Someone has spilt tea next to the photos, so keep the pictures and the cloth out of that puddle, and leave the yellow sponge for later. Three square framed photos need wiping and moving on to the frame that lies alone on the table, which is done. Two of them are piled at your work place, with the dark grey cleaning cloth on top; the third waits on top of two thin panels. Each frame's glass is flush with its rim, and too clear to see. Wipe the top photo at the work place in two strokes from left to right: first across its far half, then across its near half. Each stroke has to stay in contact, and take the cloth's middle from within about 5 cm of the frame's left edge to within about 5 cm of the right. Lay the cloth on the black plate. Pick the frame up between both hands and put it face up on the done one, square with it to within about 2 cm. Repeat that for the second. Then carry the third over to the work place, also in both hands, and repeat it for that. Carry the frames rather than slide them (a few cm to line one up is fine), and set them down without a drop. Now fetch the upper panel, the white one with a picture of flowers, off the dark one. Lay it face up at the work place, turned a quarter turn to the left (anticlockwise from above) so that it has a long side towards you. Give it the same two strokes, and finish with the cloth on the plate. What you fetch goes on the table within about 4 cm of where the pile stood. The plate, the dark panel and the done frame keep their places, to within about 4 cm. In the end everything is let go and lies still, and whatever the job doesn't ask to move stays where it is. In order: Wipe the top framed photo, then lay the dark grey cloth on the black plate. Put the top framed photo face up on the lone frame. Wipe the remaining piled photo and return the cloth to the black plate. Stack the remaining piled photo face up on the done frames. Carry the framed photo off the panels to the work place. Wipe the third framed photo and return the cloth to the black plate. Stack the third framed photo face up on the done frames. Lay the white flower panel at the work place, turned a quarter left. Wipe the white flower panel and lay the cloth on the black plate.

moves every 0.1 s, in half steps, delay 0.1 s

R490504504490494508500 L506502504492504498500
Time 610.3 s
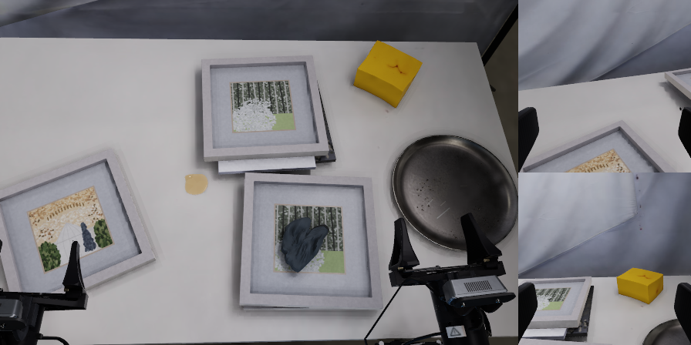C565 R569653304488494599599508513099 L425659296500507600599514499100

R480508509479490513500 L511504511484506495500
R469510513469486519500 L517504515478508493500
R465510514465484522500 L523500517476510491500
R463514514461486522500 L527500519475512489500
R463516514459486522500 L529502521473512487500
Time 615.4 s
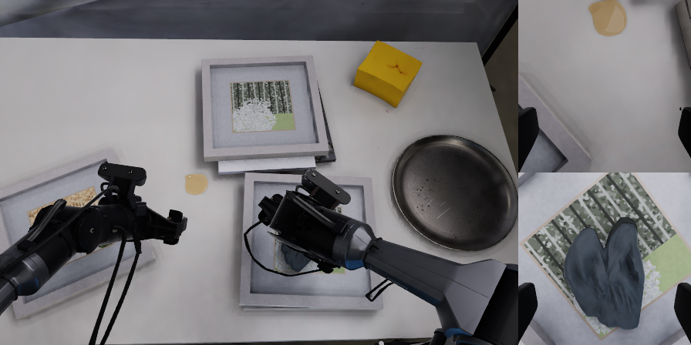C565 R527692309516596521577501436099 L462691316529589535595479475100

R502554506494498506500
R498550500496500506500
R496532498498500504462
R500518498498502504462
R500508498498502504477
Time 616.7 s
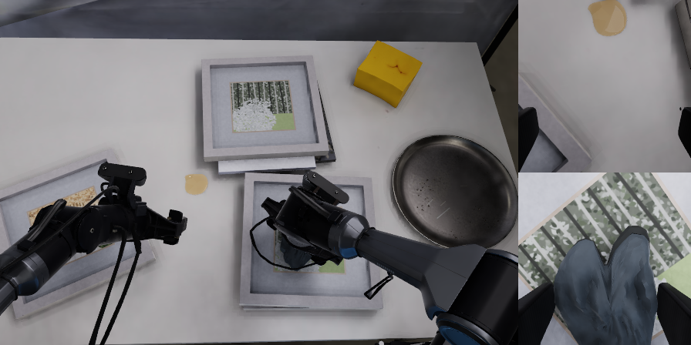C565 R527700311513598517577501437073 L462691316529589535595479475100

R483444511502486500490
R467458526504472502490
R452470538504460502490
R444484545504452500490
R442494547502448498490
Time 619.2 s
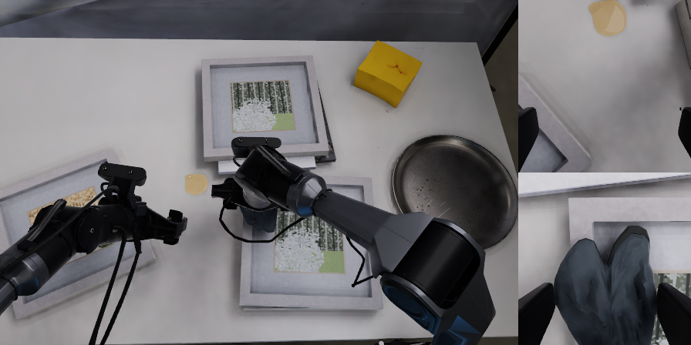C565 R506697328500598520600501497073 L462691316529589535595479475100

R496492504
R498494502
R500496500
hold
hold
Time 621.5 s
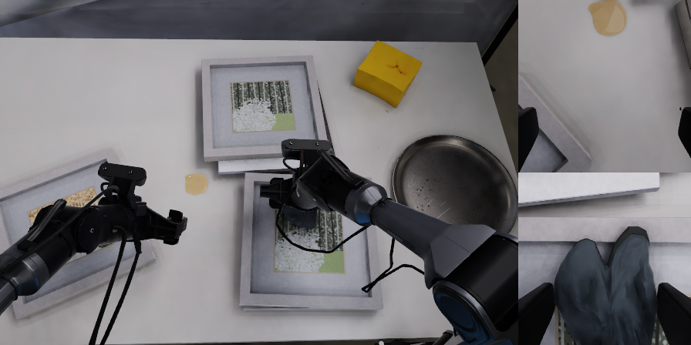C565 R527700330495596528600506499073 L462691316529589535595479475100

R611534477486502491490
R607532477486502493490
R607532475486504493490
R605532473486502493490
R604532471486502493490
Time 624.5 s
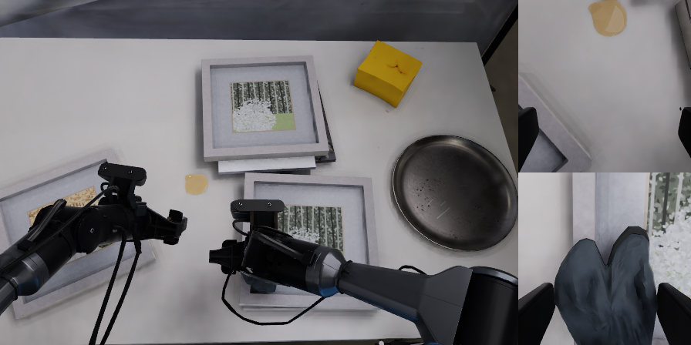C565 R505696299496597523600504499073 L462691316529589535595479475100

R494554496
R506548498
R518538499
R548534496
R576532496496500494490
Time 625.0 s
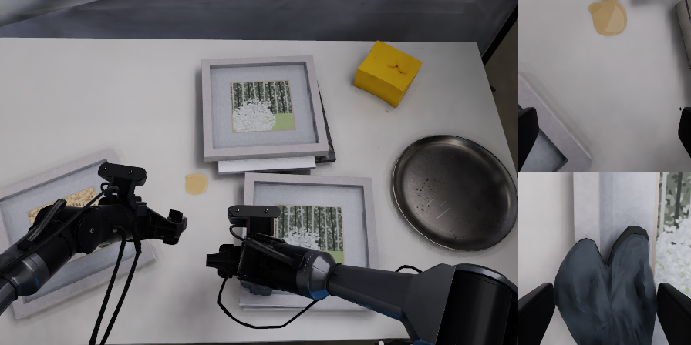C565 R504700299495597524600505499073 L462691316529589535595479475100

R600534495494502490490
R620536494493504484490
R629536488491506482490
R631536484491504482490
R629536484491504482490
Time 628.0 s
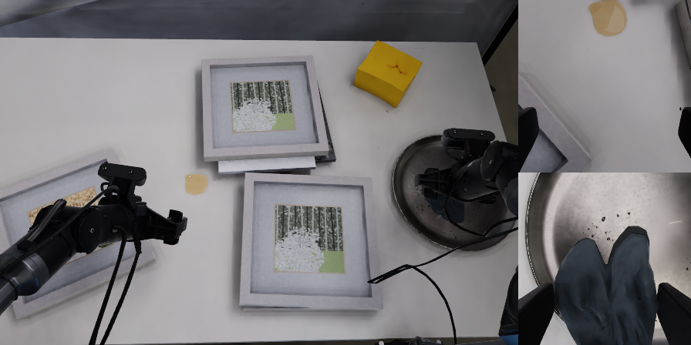C565 R597695334503597523599499490073 L462691316529589535595479475100

R532524532498504504490
R519548519496502504490
R511568515
R507574512
R504572506
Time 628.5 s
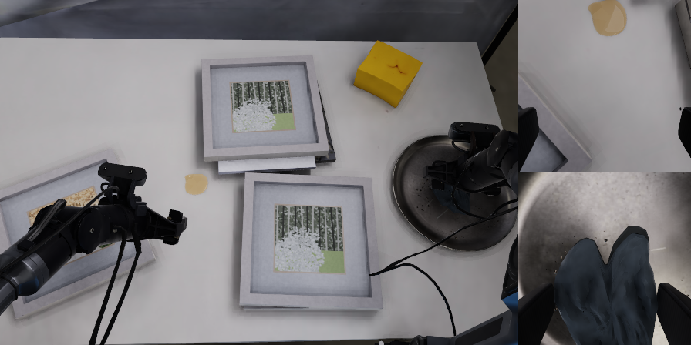C565 R603703339503598521599499489073 L462691316529589535595479475100

R502558502
R502546502
R502528500502504504527
R502516500500504504527
R500514496498502504518
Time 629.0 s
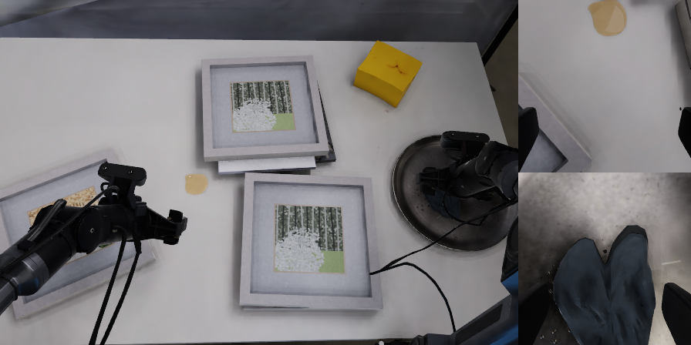C565 R604711340503597523599500489089 L462691316529589535595479475100

R500514496
R500512496
R500512496
R500508498
R500484498504502502500
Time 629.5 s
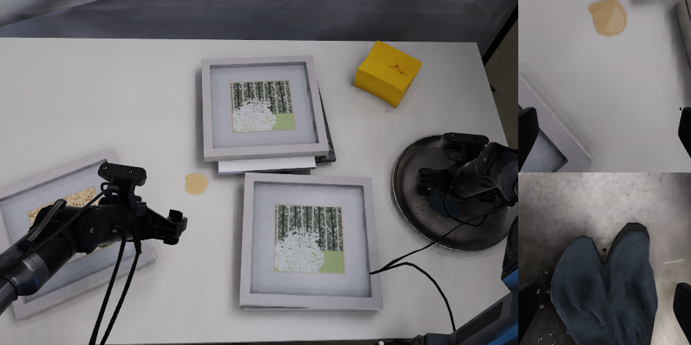C565 R604712340502598522599501489098 L462691316529589535595479475100

R500458500508502500500
R500438500510500498500
R498424498512500499500
R498446496508500498500
R498470496
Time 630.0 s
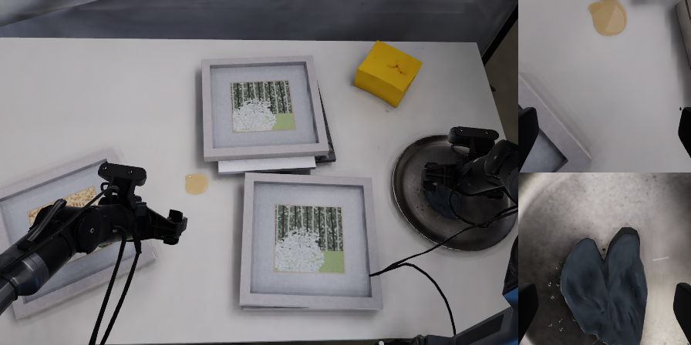C565 R604704340502596528599501488098 L462691316529589535595479475100

R498488496
R498494496
R498494496
R498494496
R498494496
R498496498
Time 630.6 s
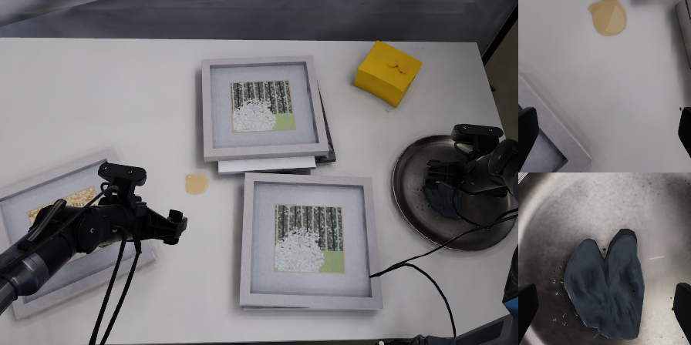C565 R604701340503596529599501488098 L462691316529589535595479475100

hold
hold
hold
R479498487502496504480 L520500499498500498500
R457494472504494508480 L542500496494498498500
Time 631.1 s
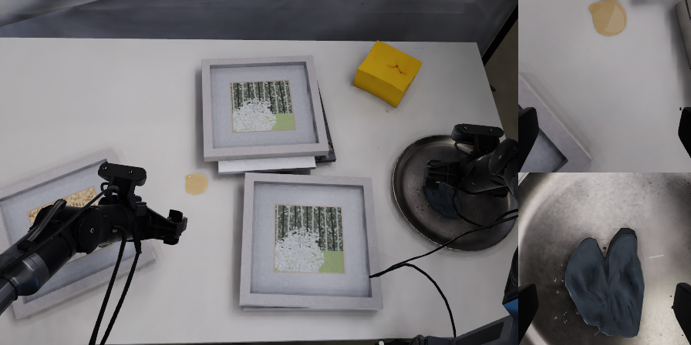C565 R603701340502596529599501488094 L462691316529589535594479475100

R436492461507490512489 L560502495494496496500
R428490458509488514500 L566502495494494496500
R426488462511488515500 L564502495494494498500
R428488464513488515500 L568500499494494496500
R428488464513488513500 L570500499494494496500
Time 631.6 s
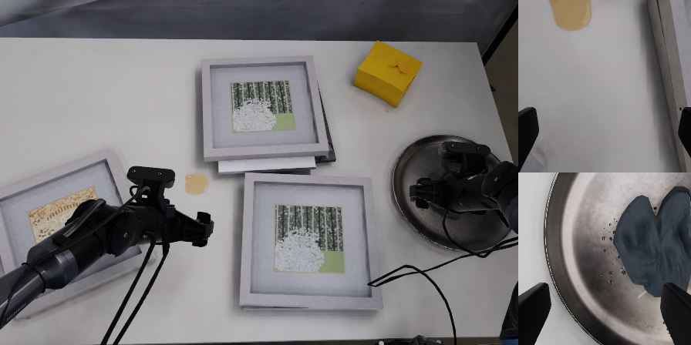C565 R591699330491594532599511494079 L475692314531590531594475479100

R430488465513488513500 L568502497494494496500
R428488462511488513500 L568502495494494496500
R428488462511488513500 L566502495494494498500
R430488463511490513500 L566502495494494498500
R432490463511490513500 L562502495494494498500
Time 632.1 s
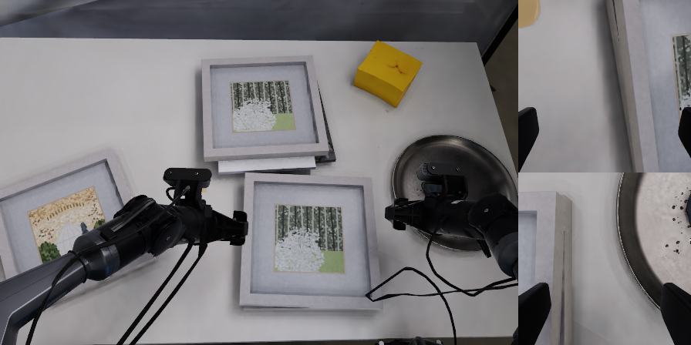C565 R576696321479590538598521503079 L490692313533590528594471483100

R440490467509490512500 L554502495494496498500
R449492471508492510500 L544502494494496498500
R457494478506492508500 L536502496
R463496480504494508500 L530502497
R475498487504494506500 L518500499
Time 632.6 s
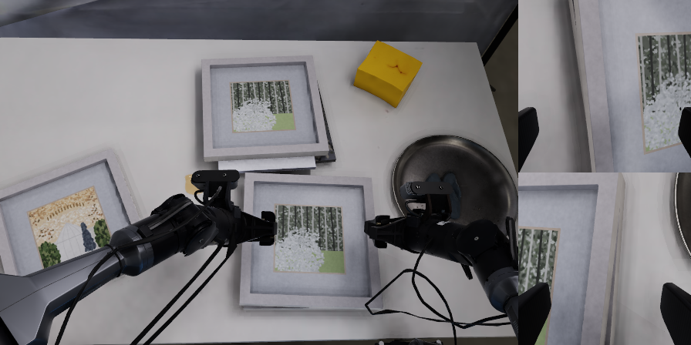C565 R565694314471586542596528509079 L501693312534591526594468487100

R479498489502496504500 L512500499498498502500
R480498491502496504500 L510500500
R481498489 L510500498
R481498489502498504500 L510500498
R481498489 L510500498500500500500
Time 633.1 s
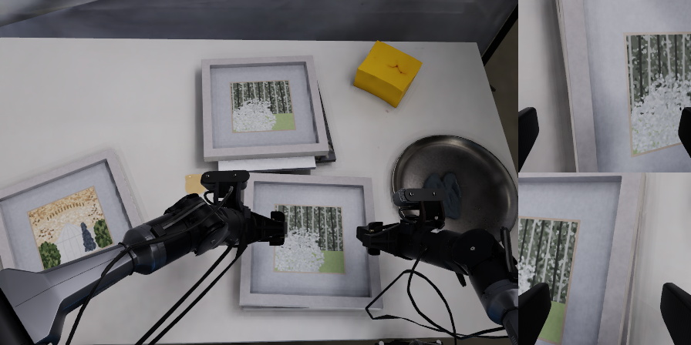C565 R561694311467585542595530512079 L505693312533591525594468489100

R482498491502498504500 L512500501
R486498495 L508500500
R492500498 L504498500
R496500500
hold
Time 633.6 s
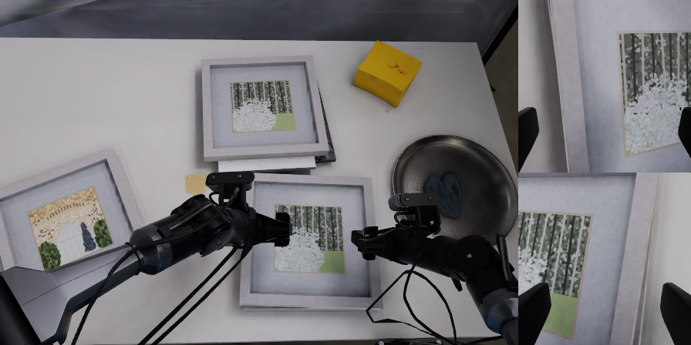C565 R558693310466584543594532513079 L507694312534591524594468489100

hold
hold
R496520500 L502514500
R496538500 L506532498
R496548500 L508544498
R496550502 L508552498
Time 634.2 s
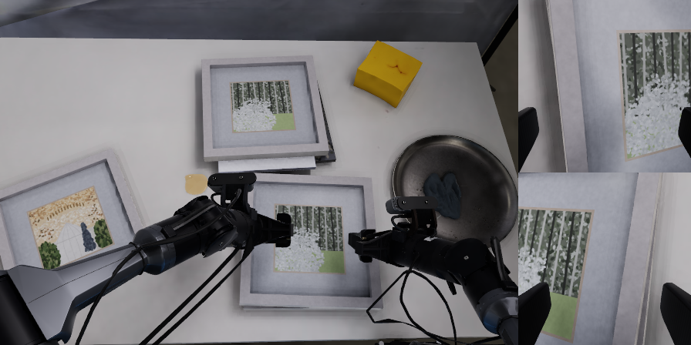C565 R557697309465583543593533513079 L507696312533591525594469489100

R496542504 L506550498
R498536504 L504548498
R500522502 L502530498
R502512502 L498518498
R488508501 L512508499
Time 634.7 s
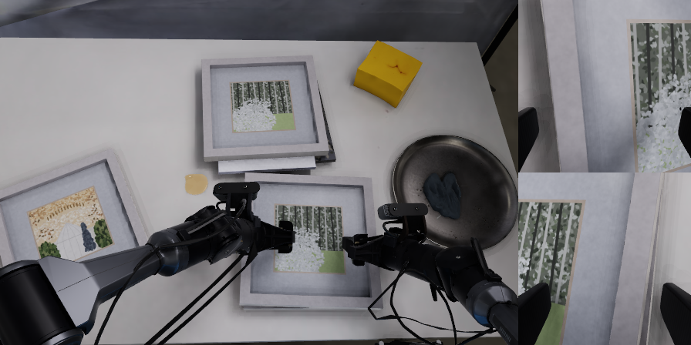C565 R556703310465583544594533513079 L509704312533591525594469489100

R474506501 L526504497
R472506497496498502500 L532500500500502498500
R478504495 L530494501502502494500
R475502489494494508500 L534486502504502490500
R467500482492490510500 L546476504509504482500
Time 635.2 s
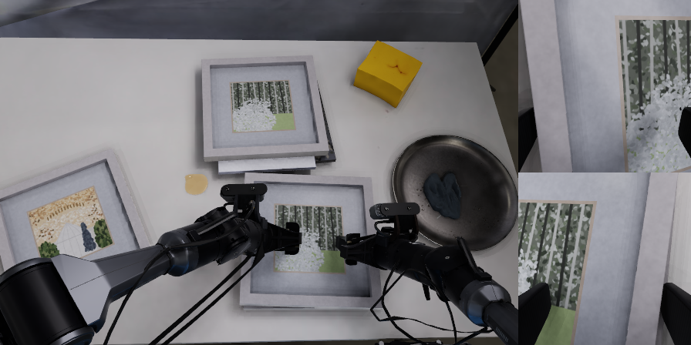C565 R553704310466583545594532513079 L512705311533591524595469489100

R467500482492488510500 L544476504509504482500
R469500482492490510500 L542476504509504484500
R469500482494488510500 L542476504509504484500
R469500482494488510500 L544476504509502484500
R469498484494488510500 L546466506509504482500
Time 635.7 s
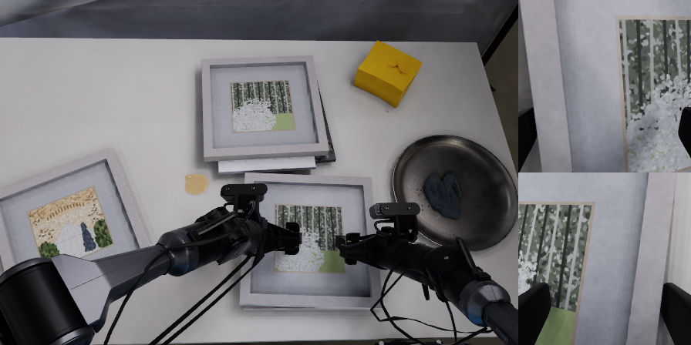C565 R553704310466583545594532512079 L512705311532591524595469489100

R469496488496488510500 L548456508511504481500
R473486489496490510500 L548448508511504481500
R475476489496490508500 L548438506511504481500
R476462491496492508500 L546426506511504481500
R480450495498492506500 L546414506511502479500
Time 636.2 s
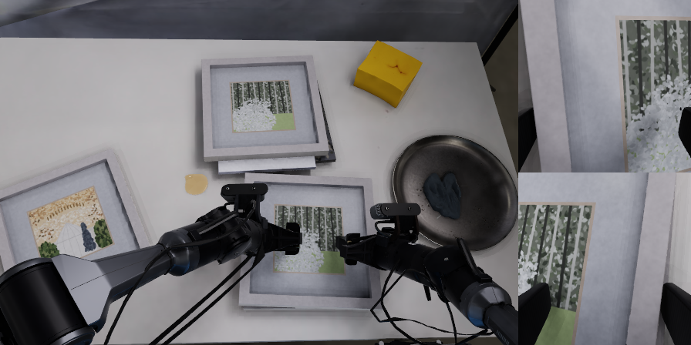C565 R553703310466583544594532511079 L511704311531592523595470489100

R474438499500492504500 L538398504511502479500
R470430501500492504500 L532388504511502479500
R446438501500490504500 L508398502513500479500
R428448502502488504500 L488410503513496477500
R410462504504488506500 L472428503513494477500
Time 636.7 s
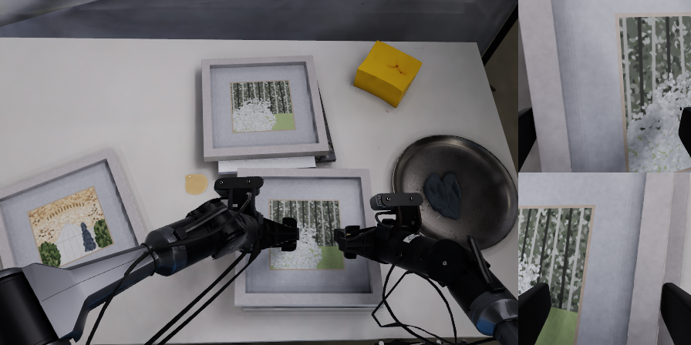C565 R549693310465583544594533514079 L507696310530593523595472491100

R401468509506488506500 L468442502515494477500
R401472515508488506500 L466450504515494477500
R399470523510488506500 L468452508515492477500
R397468525512488509500 L467450514517492477500
R395466527514488509500 L465452516517492477500
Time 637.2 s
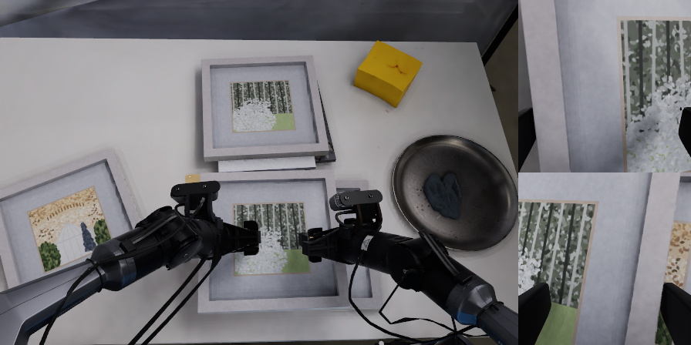C565 R532691308461584538592534521079 L491694307527593524596472498100

R393464527513488511500 L463454518519492479500
R389462527513488511500 L461454518519492479500
R387460526515486513500 L459456520519490481500
R383460526515486515500 L455458522517490483500
R379458526515484515500 L451462522517490483500
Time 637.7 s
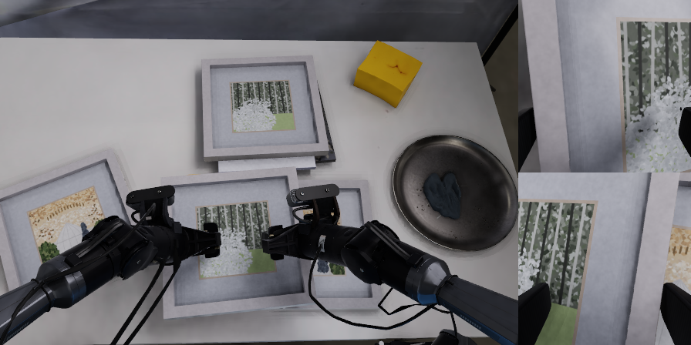C565 R516691309459584535591534526079 L475693305526593527596472505100

R377456524515484515500 L449464522517490485500
R375456522515482515500 L447466519517490487500
R373456520515482515500 L443468517515490489500
R373454518515482515500 L441470517515490489500
R371454518513482517500 L439472517512490491500
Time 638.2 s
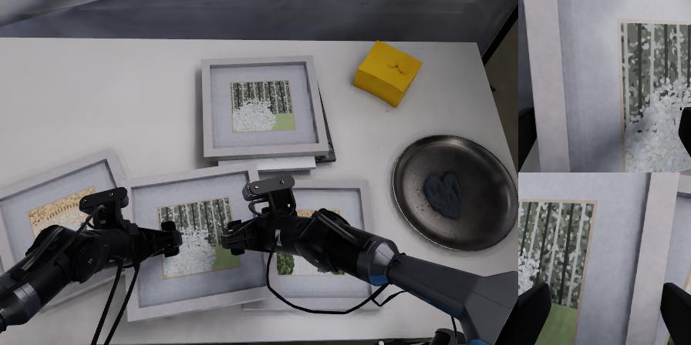C565 R499691312456584532589534532079 L458692304525592530595471512100

R369454516513482517500 L437476515512490491500
R369454514513480517500 L437478513510490492500
R367454512511482517500 L437480511510490492500
R367454512511482517500 L437482511508490492500
R367452508511482517500 L435484509508492492500
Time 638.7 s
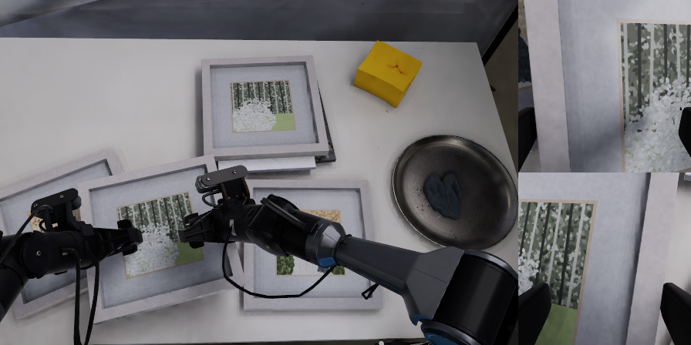C565 R481691315454584529586533539079 L441692304523592532593470520100

R368452506511480517500 L437484509508492492500
R368452504511480517500 L440486507506492492500
R368452502509480516500 L442488507504494492500
R368452498509482516500 L443488509504494492500
R368452496507482518500 L443488513504494492500
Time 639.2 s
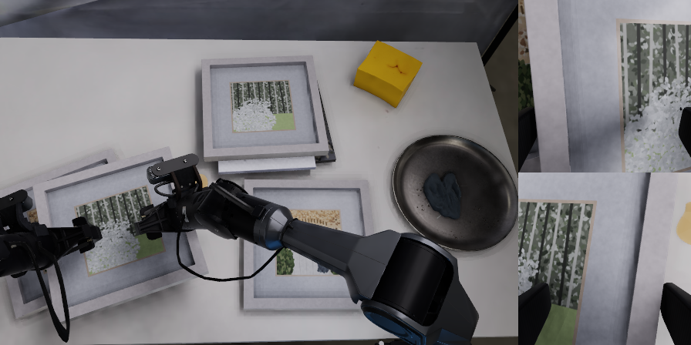C565 R463691319452584526582533546079 L423692305520592535591470527100

R368450494507482518500 L445488513504494490500
R368450492507480518500 L447490513504494490500
R368450488505480518500 L447490515505494488500
R383450482505482516500 L461490514503496488500
R393458477505482516500 L471498515503498488500
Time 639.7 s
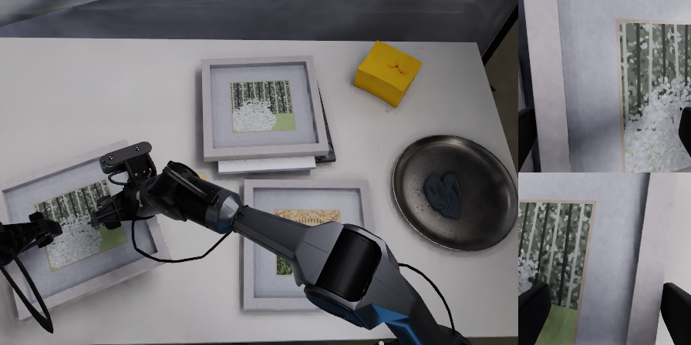C565 R444691323450584522579533552079 L406692306517592536589470534100

R397466473505482516500 L479508513503498488500
R411482472505484518500 L494524510503500488500
R425494468505486518500 L506536510503502488500
R438498465505488518500 L518542509503504488500
R442496467507490520500 L524548505503504488500
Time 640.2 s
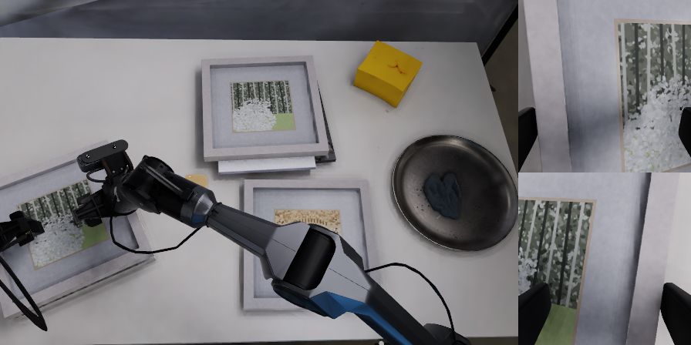C565 R436698325450585519577533555079 L398697307517592536588470536100

R444490465507490520500 L530542501503502488500
R448488465507490518500 L532534500503502488500
R450484464507490516500 L532524500501502488500
R454494462503490514500 L536520498499504486500
R465502470504492510500 L530516495499504488500
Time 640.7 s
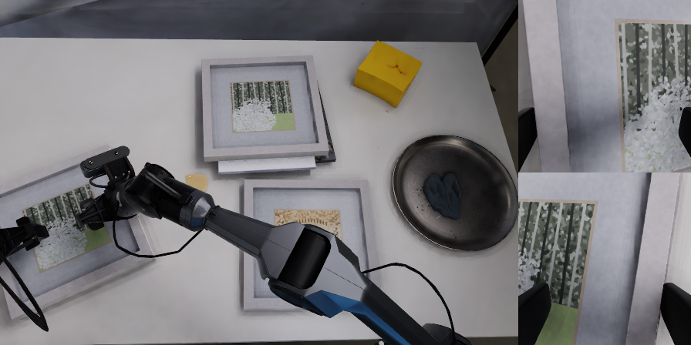C565 R435702326449584520576533555079 L397704308516592537588470536100

R475508479504494506500 L524514495498502492500
R487512489504496502500 L514512495498500494500
R496514500502498498500 L506510494498498498500
R508512504 L497508488
R517506511 L485504481
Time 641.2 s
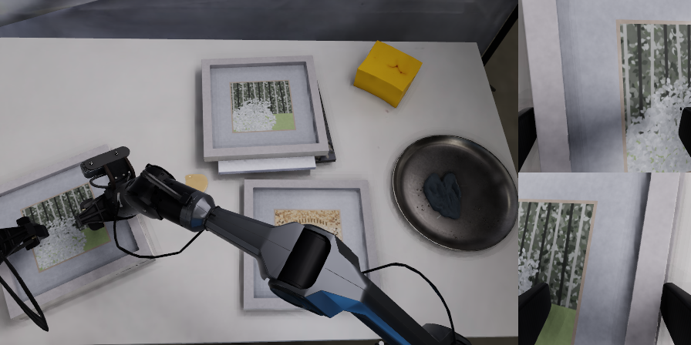C565 R434703326448583520576533556079 L397705308515591537589470536100

R521496513 L483496479
R517476517 L483488481
R517446521 L487460487
R515420523506500502500 L489434489
R511434517 L494444492
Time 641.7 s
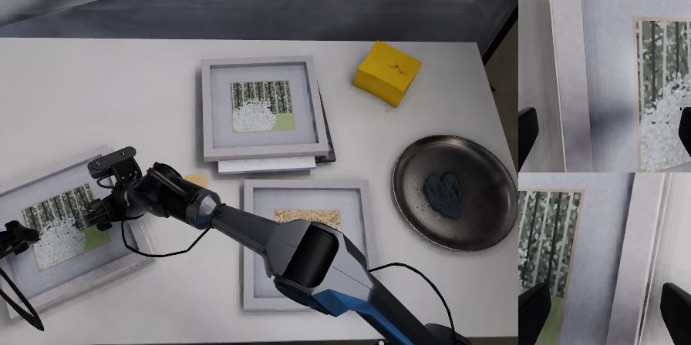C565 R438702326450584519576533557079 L393702305517592537588470536100

R505456514 L498468492
R503478512 L502490494
R503490512 L502496496
R503490512 L500494498
R503490512 L500494498
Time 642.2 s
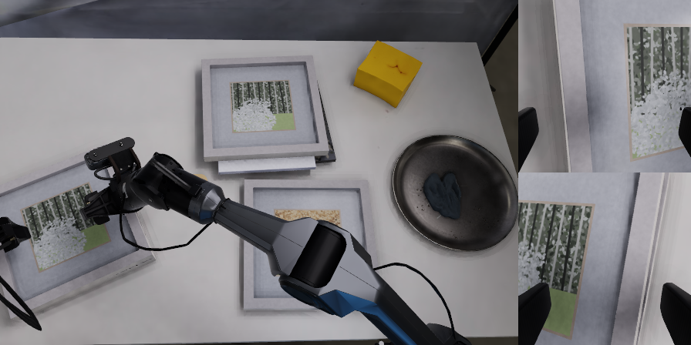C565 R438696326449584519575533557079 L393697305517592536588470536100

R504492510 L500496498
R502492508
R502494506
R500494504
R500496502
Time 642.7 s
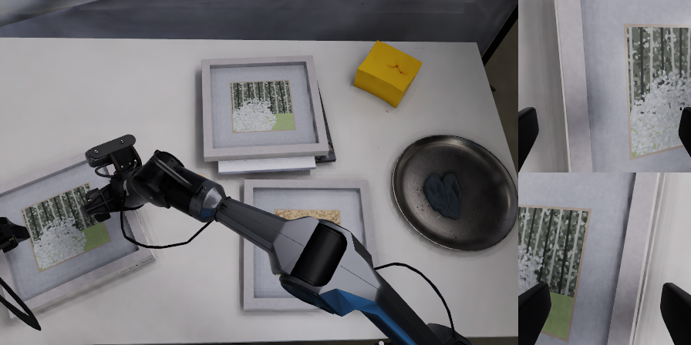C565 R439696328449584520576533557079 L393696304517592537588469536100

hold
hold
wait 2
R526500501500502498520 L510498502502502500500
R554500503498506498520 L520496503502504502500
R576502506498510496511 L532494506502508502500
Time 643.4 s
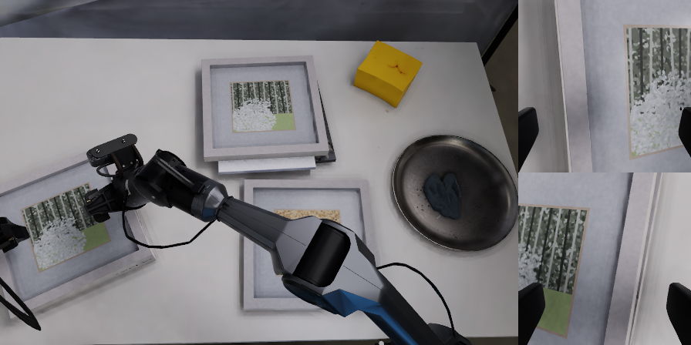C565 R441695327450584520576532557093 L393695305516591537588470536100

R582504510498512496500 L540494506502508500500
R584504508498512496500 L542496504502508500500
R584506506498512496500 L542496504500508500500
R586506506500514496500 L544496506500508500500
R584506506500514496500 L542496506500508500500
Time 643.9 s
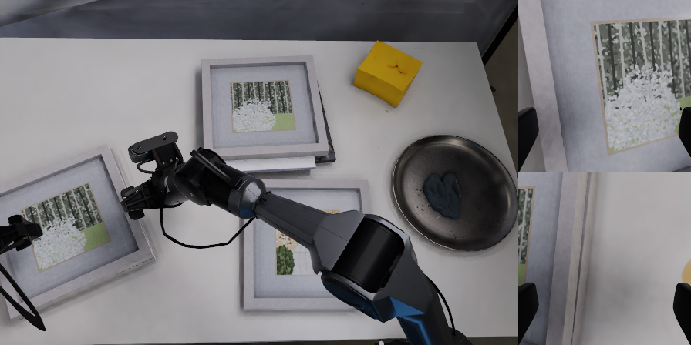C565 R459694329455586522581529551098 L400693306517591538591471530100

R586504506498514496500 L542496504500510500500
R586504506498514496500 L540498502500510500500
R586506506498514496500 L542498502500510500500
R586508506498512496500 L542500502500510500500
R586508506498512496500 L542500502500510502500
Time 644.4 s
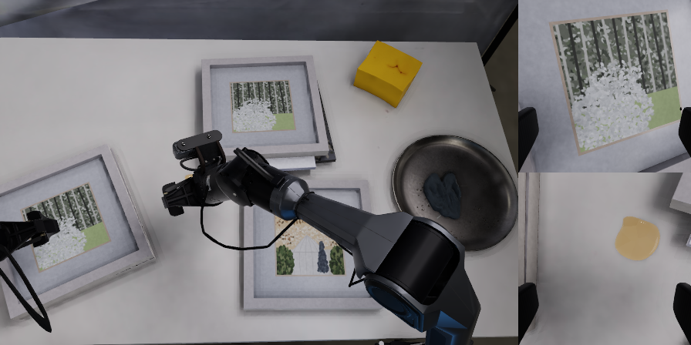C565 R478693330460588526586526543098 L408691308519590538593470523100

R586508504498512496500 L540500502500510502500
R586506504498512496500 L540502502500510502500
R586506504498512494500 L540502502500510502500
R586508504498512494500 L538502504502508502500
R588508502498512494500 L536502504502508504500
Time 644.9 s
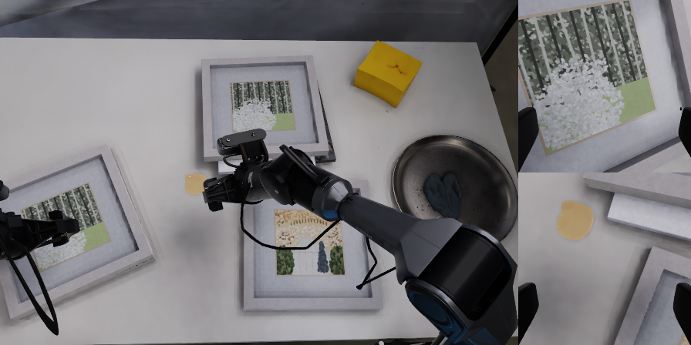C565 R496693331466590528591524535098 L417690309523590537594470515100

R588510502498510494500 L536504506502508504500
R588508502498510494500 L536504506502508504500
R588508504498510494500 L536504506502508504500
R588508502496512494500 L536504506502508504500
R586510500496512494500 L534504506502508504500
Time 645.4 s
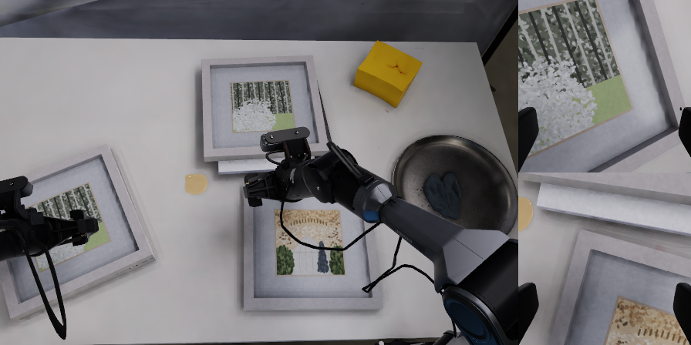C565 R515692333472591530594520527098 L425689310524590537595471508100

R588512498496512494500 L534506506502508504500
R588512496494512494500 L534506508504508504500
R588512494494512494500 L536504508504508504500
R588512494494512494500 L536504508504508504500
R588512494492512494500 L536504508502508504500
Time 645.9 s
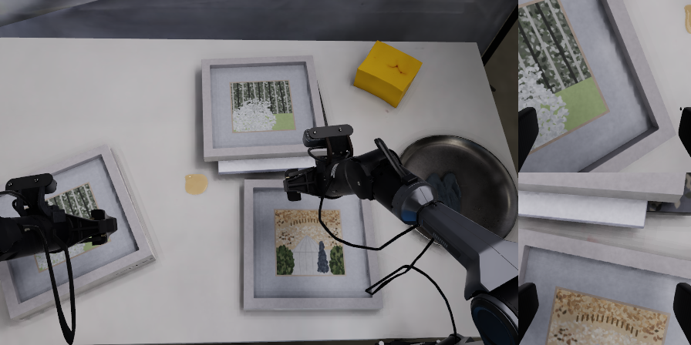C565 R533692335479592533597516519098 L433689311525590536596472501100

R586512494492512496500 L534504508504508504500
R586512492492512496500 L534502510504508502500
R584512492492512496500 L533502512504510502500
R582512492492512496500 L535502512504510504500
R582512492494512496500 L535502514504510504500
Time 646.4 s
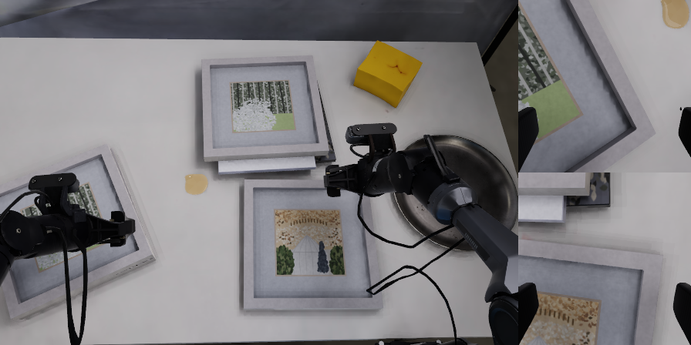C565 R553692336486593533599511511098 L440689311527590535596473494100

R582512492494512496500 L535502518504508504500
R582512492492512496500 L535502518504508504500
R582512494492512498500 L535502518504508504500
R582512494494512498500 L537502518506508502500
R582510498494512498500 L537502518506508502500
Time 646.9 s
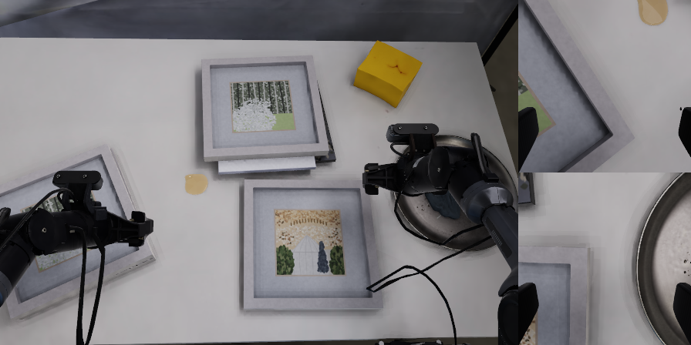C565 R571693336493594532600507503098 L448689312528590534596475487100

R580510500494512498500 L537500518506508502500
R580510502494512498500 L537500518504510504500
R580512500494512498500 L537500518504510504500
R576514500494512498500 L535502518504508502500
R568516499494510498500 L531502516506506502500
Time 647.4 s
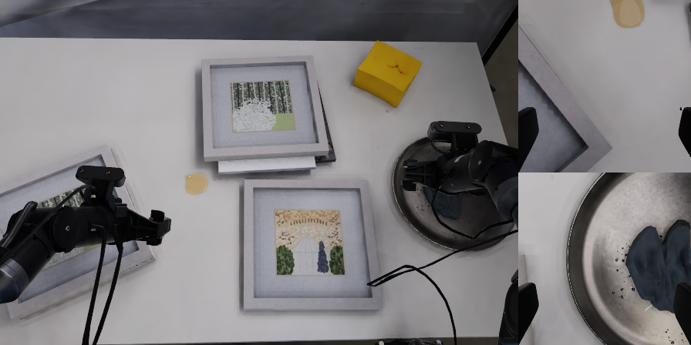C565 R590692337499595532600503494098 L456689314529590534595476480100

R556516501494508500500 L525502515506506502500
R544516500494506500500 L521502515504506502500
R534514498494504500500 L517502515504504502500
R522514497494504502500 L513502513
R512522497 L511502511
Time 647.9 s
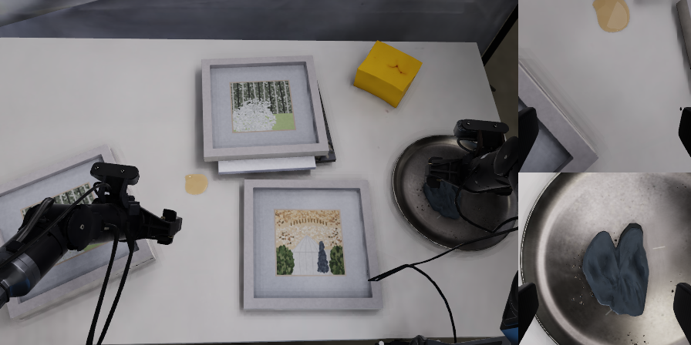C565 R601693338502595531599501489098 L460689315530589533594477477100

R506528496 L510502510
R502530498 L509502512504502502500
R502532498 L509502512
R502532498 L509502512
R502534498 L509500512
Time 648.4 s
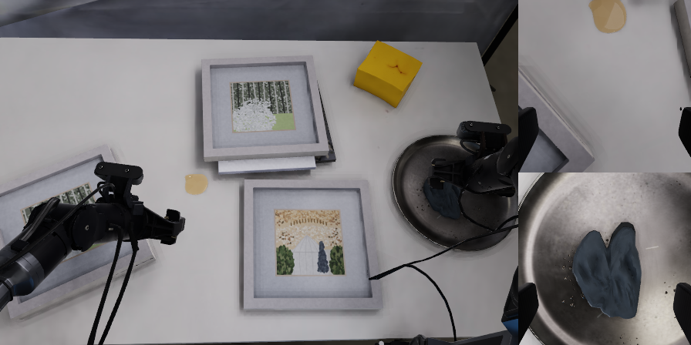C565 R603695338503595530599501489098 L461689315530590533594478476100

R500530498 L509500512504502500500
R498524498 L508502510
R496520496 L506502510
R494518496 L506502510
R494518496 L506502508
